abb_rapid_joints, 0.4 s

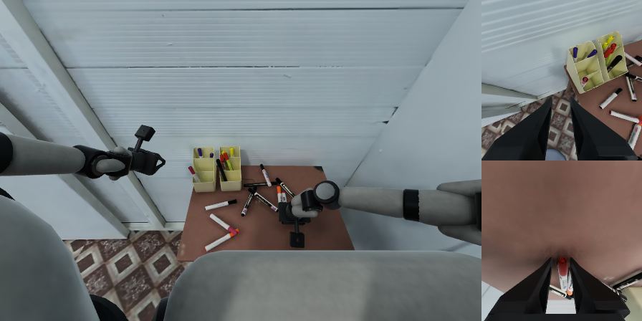R joints -34 48 -74 -103 -76 -19 -53, 384 -121 15, 19 -2 -98, 6 100 -1, 30. L joints -77 61 -109 -79 89 -7 -11, 508 348 204, 66 -25 -71, -35 -94 0, 29. Torso joints 703. Base. Camera 63 58 665, 70 0 -72, 0 -100 0
T_ROB_R: MoveAbsJ [-34.5,47.8,-74.0,-103.0,-76.0,-19.1,-53.0], vmax, fine, tool0;
T_ROB_R: g_MoveTo 30.2;
T_ROB_L: MoveAbsJ [-77.0,61.4,-109.1,-79.4,88.8,-6.8,-11.0], vmax, fine, tool0;
T_ROB_L: g_MoveTo 29.3;
Set_torso [703.1];
Set_base [0.0,0.0,0.0];

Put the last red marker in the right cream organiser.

T_ROB_R: MoveAbsJ [-34.4,47.5,-73.9,-102.7,-76.5,-19.2,-52.7], vmax, fine, tool0;
T_ROB_R: g_MoveTo 0.0;
T_ROB_L: g_MoveTo 29.8;
